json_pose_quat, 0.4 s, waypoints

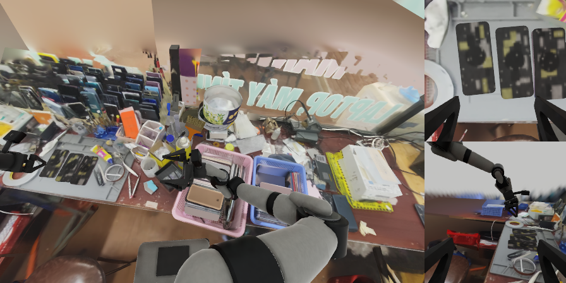R 342 -38 282, -1 99 17, 100 1 0, 84. L 445 500 142, 42 -9 -90, -18 -98 1, 75. Camera 96 -135 814, 55 -10 -83, -6 -99 8
{"right": {"position": [0.342, -0.038, 0.282], "rotation": [0.544, -0.452, -0.458, -0.539], "gripper": 0.084}, "left": {"position": [0.445, 0.500, 0.142], "rotation": [0.026, 0.971, -0.088, 0.219], "gripper": 0.075}}

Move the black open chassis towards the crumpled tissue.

{"right": {"gripper": 0.085}, "left": {"position": [0.445, 0.503, 0.143], "rotation": [0.024, 0.972, -0.086, 0.216]}}
